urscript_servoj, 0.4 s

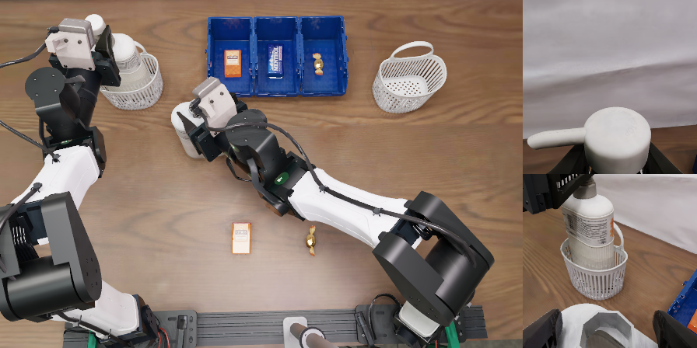R joints 48 105 61 29 5 2, 378 136 192, 72 64 -27, 66 -75 0, 59. L joints 12 101 51 46 20 2, 506 304 234, 99 -13 -6, -13 -99 0, 31. Camera 30 36 908, 29 -2 -96, -3 -100 1
servoj([0.8343, 1.8401, 1.0573, 0.5127, 0.0949, 0.0324]) # right
rq_move(95) # right
servoj([0.2154, 1.7587, 0.8981, 0.7947, 0.3554, 0.0326]) # left
rq_move(170) # left

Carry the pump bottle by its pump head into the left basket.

rq_move(93) # right
servoj([0.2118, 1.7760, 0.8880, 0.7864, 0.3519, 0.0319]) # left
rq_move(255) # left
